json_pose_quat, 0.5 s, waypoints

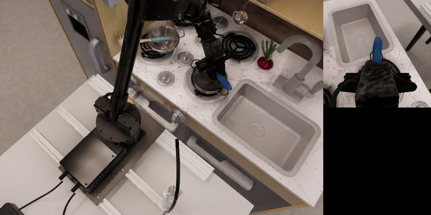R 280 -80 62, -25 -65 -72, -93 36 -1, 16. Camera -101 -211 660, 32 27 -91, 65 -76 0
{"arm": {"position": [0.280, -0.080, 0.062], "rotation": [0.307, 0.524, -0.766, 0.213], "gripper": 0.016}}

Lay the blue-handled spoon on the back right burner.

{"arm": {"position": [0.333, -0.076, 0.074], "rotation": [0.208, 0.719, -0.622, 0.229], "gripper": 0.000}}
